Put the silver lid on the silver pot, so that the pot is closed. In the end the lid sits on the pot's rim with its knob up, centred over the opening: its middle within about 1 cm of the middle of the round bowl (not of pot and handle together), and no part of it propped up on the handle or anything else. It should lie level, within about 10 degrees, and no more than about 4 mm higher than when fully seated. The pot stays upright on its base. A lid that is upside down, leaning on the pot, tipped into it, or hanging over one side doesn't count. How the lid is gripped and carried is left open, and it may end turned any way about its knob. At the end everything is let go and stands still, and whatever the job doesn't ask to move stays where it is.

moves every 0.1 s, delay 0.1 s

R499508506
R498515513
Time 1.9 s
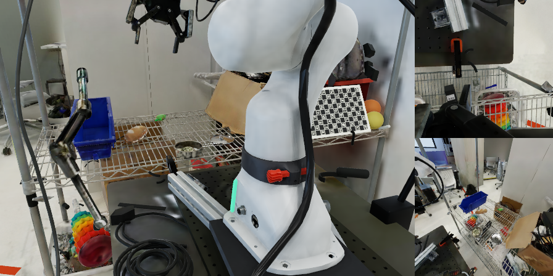C522 R471525447481595476409474469089e543432363

R498526523501500500495
R500534530502499500495
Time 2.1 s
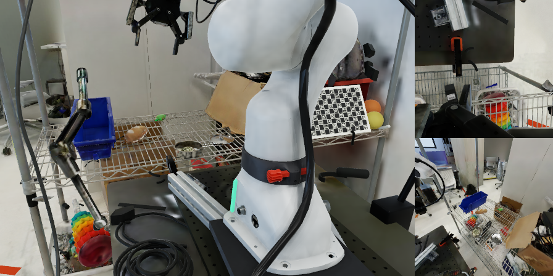C522 R470527449481595476408474470088e542432364

R502531528
R506532530
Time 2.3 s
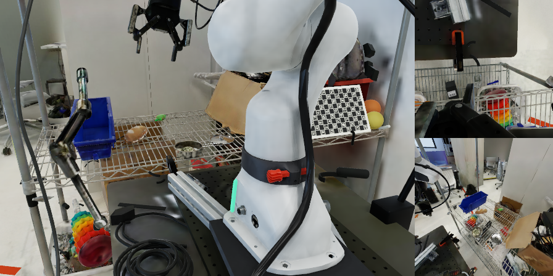C522 R470532452481595477408474469083e540431368

R509531533501499500500
R510532537
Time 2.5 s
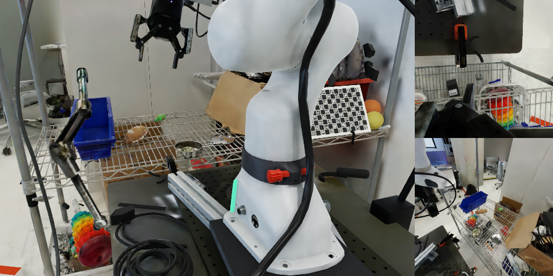C522 R470537456481595477408474469083e538430373

R513532539502499500492
R514532541502498499492
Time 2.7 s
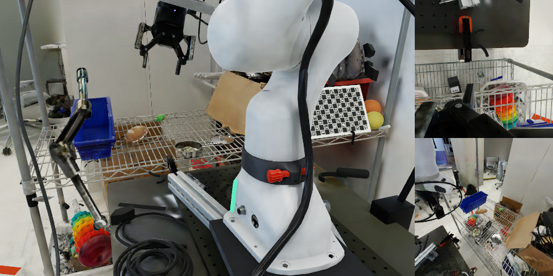C522 R471541460480596478408474470082e536429377

R515531541502498499494
R516531542502498499500
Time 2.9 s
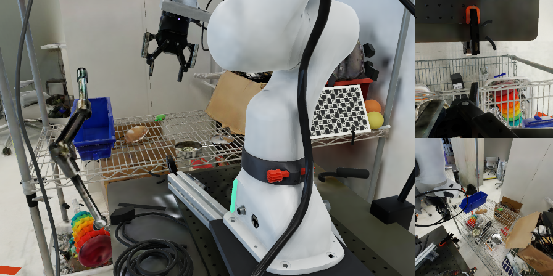C522 R473546465480596479408474469075e534428382

R518530543503498499500
R519530543503498498500
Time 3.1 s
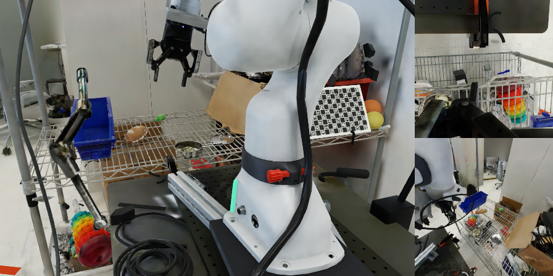C522 R476551470480596480408475469075e532428388

R520530542503498498492
R520530542502498498492
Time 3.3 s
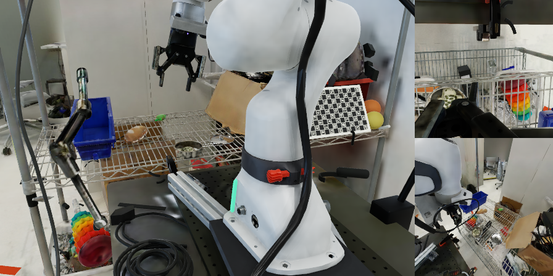C522 R478555475481596482408476469074e530429393

R521529542502498498494
R522529543502498498500
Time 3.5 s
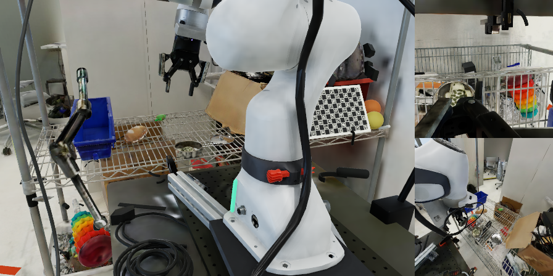C522 R481560480482597483408477468067e528430399

R523529543503498497500
R523529543503498497500
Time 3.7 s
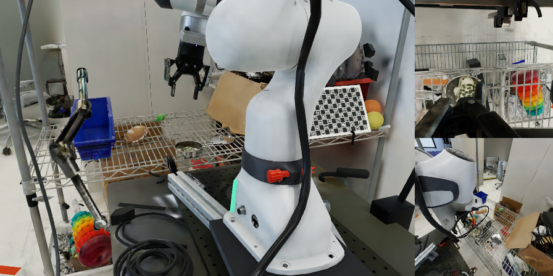C522 R484564486482597484408478468067e526431404

R523529542503498497492
R523529542503498497492
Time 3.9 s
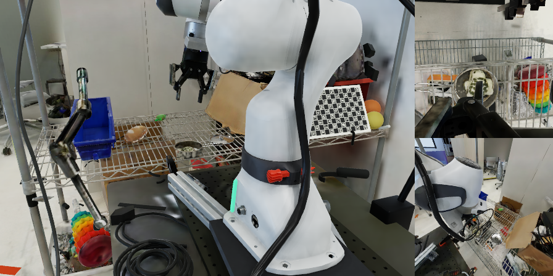C522 R487568491483598485408480468066e525432409

R523529542503498497494
R524529543503498497500
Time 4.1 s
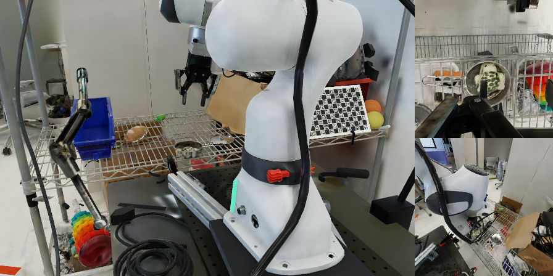C522 R490572496485598487407481467059e524434414

R524529543503498496500
R524529543503497496500
